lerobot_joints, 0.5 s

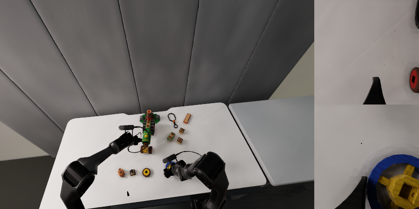R joints 38 104 -20 30 -18 -14, 237 -143 17, 46 19 -87, 37 -93 -1, 78. L joints -38 105 -75 34 48 -57, 382 100 147, 45 8 -89, 0 -100 -9, 45. Camera -75 -47 1007, 65 -4 -76, -9 -100 -3
{"right_j1.pos": 38.3, "right_j2.pos": 103.9, "right_j3.pos": -20.1, "right_j4.pos": 29.7, "right_j5.pos": -18.3, "right_j6.pos": -13.8, "right_grip.pos": 78, "left_j1.pos": -38.0, "left_j2.pos": 104.8, "left_j3.pos": -75.3, "left_j4.pos": 33.8, "left_j5.pos": 47.6, "left_j6.pos": -56.6, "left_grip.pos": 45}

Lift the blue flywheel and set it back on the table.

{"right_j1.pos": 31.3, "right_j2.pos": 95.5, "right_j3.pos": -27.8, "right_j4.pos": 45.4, "right_j5.pos": 2.0, "right_j6.pos": -20.1, "right_grip.pos": 37, "left_j1.pos": -29.8, "left_j2.pos": 101.9, "left_j3.pos": -78.3, "left_j4.pos": -4.7, "left_j5.pos": 46.5, "left_j6.pos": -42.6, "left_grip.pos": 86}
